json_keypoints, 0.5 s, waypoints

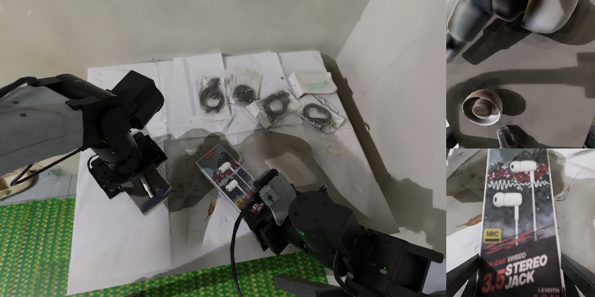R 205 -114 53, 56 44 -70, 61 -79 -2, 69. L 290 128 53, 1 3 -100, 58 -81 -2, 76. Camera 113 -10 529, 43 -9 -90, -10 -99 5
{"right": {"points": [138.2, -167.6, 136.7, 178.1, -79.0, 53.5, 232.5, -149.6, 52.1]}, "left": {"points": [288.8, 123.5, 172.6, 318.4, 88.7, 51.8, 262.3, 166.4, 53.6]}}

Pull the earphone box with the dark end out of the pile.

{"right": {"points": [123.1, -228.6, 138.8, 193.4, -168.5, 50.8, 212.1, -253.4, 50.7]}, "left": {"points": [288.3, 123.4, 154.5, 317.4, 89.2, 33.8, 263.0, 164.9, 35.3]}}
